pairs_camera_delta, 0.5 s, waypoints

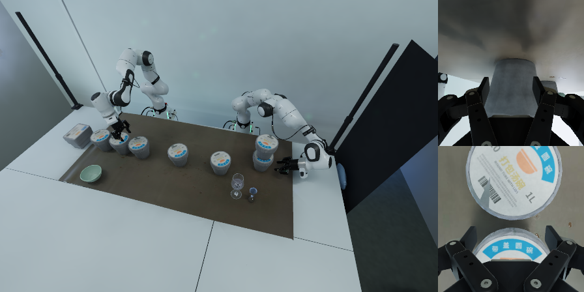R -670 -64 1420, 25 70 67, -26 71 -65, 88. L 406 141 1377, -71 13 69, -43 70 -57, 64. Camera 1171, 0 -68 -74

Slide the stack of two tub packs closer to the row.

R: position x=+0 y=+0 z=+0 rotation rx=-0.1 ry=+0.1 rz=+0.1 | L: position x=-12 y=+15 z=+21 rotation rx=-1.3 ry=-4.7 rz=+1.5 grip=-1
